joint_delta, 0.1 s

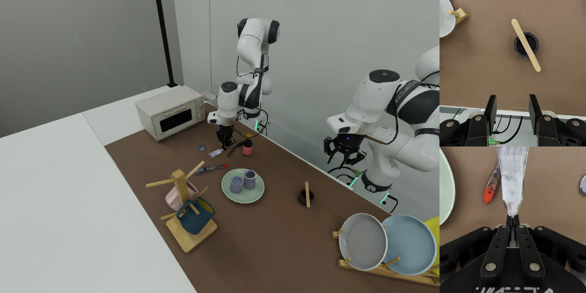R joints 12 -2 13 -133 -2 133 30, 459 -194 87, 3 -2 -100, -4 -100 2, 6. L joints -9 -43 -17 -145 -11 104 -19, 307 268 231, 0 0 -100, 8 -100 0, 39. Camera 993 370 787, -49 -56 -66, -75 66 0

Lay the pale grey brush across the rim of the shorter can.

R530606529644425432369494 L500500500500500500500501
